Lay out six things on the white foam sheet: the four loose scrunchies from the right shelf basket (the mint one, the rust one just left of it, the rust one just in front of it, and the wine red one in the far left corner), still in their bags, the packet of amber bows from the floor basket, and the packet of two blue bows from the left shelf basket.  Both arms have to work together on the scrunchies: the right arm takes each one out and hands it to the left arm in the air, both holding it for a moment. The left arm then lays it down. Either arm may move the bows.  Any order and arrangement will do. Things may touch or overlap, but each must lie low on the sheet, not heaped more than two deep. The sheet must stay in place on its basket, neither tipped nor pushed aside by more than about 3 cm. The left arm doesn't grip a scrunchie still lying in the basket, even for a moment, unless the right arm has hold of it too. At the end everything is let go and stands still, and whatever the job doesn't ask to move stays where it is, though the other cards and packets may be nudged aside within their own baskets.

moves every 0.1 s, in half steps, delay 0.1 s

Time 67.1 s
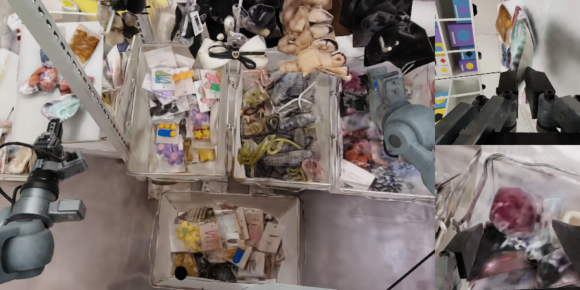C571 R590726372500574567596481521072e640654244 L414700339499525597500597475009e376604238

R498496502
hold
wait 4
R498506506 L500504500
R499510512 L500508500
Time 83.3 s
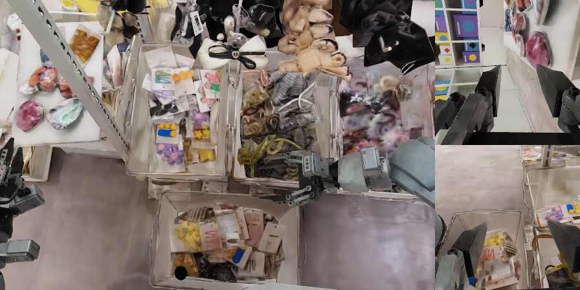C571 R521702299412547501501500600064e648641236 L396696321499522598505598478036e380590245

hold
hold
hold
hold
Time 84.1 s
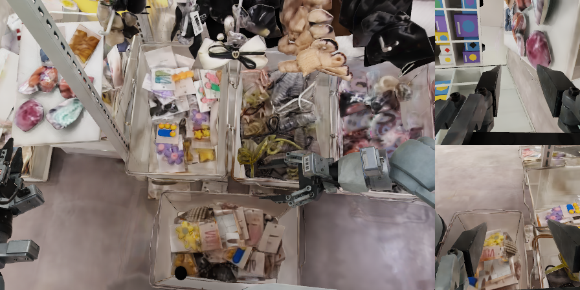C571 R521702299412547501501500600064e648641236 L396696321499522598505598479036e380590245

done
